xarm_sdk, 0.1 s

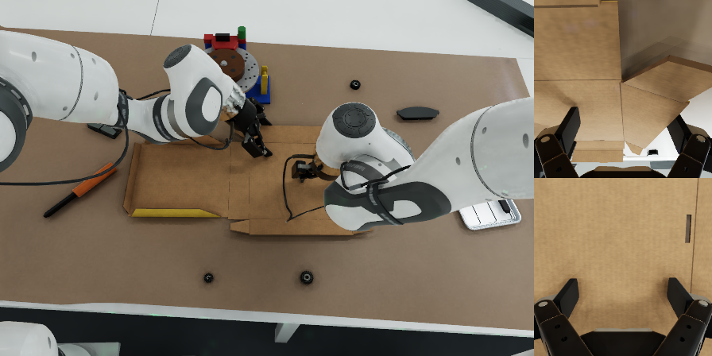R 460 -137 3, 22 1 -97, 4 -100 0, 87. L 563 -7 8, 2 -57 -82, 100 3 0, 87. Camera -9 7 837, 49 -1 -87, 4 -100 4
right.set_servo_cartesian([459.8, -136.6, 3.5, 179.9, -12.9, 2.4])
right.set_gripper_position(848)
left.set_servo_cartesian([563.0, -7.0, 8.5, -179.9, 34.5, 91.8])
left.set_gripper_position(847)

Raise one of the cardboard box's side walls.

right.set_servo_cartesian([459.2, -136.7, -12.5, 180.0, -11.8, 2.4])
right.set_gripper_position(845)
left.set_servo_cartesian([556.7, -10.8, 13.3, -179.9, 35.2, 92.4])
left.set_gripper_position(850)
